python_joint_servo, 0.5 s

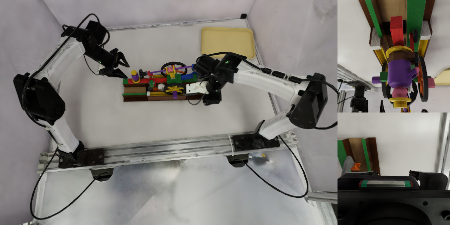R joints 48 88 73 -68 -2 -36, 189 -180 147, 4 10 -99, -99 11 -2, 58. L joints -23 110 100 -70 36 -105, 330 157 191, -10 -59 -80, 98 -18 1, 53. Camera -145 5 885, 36 -2 -93, -9 -100 -2
right.servo_j([0.843, 1.543, 1.269, -1.191, -0.038, -0.620])
right.gripper.move(0.058)
left.servo_j([-0.398, 1.925, 1.746, -1.228, 0.626, -1.828])
left.gripper.move(0.053)

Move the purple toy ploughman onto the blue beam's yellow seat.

right.servo_j([0.835, 1.470, 1.199, -1.247, -0.006, -0.682])
left.servo_j([-0.420, 1.967, 1.812, -1.248, 0.573, -1.866])
left.gripper.move(0.054)
